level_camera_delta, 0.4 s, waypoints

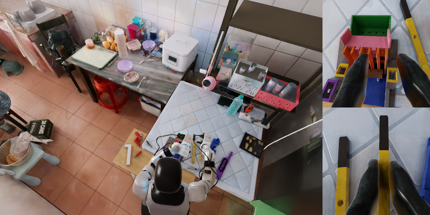R 326 1152 498, 15 72 68, 97 3 -25, 12. L 173 1074 450, 17 80 57, 90 11 -42, 35. Camera 1199, 1 82 57, 100 -2 0

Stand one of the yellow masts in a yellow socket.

R478454502489459479488 L446493512503554510502
